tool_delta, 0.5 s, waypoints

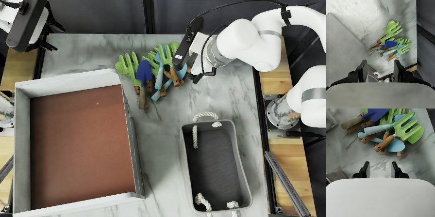R 105 800 427, -29 94 16, 41 -3 91, 42. L -303 636 442, 47 88 3, 35 -22 91, 51. Camera 1007, 0 94 34, 100 0 0

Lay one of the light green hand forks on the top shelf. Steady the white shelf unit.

R513487544489485558499 L448450420492486461499
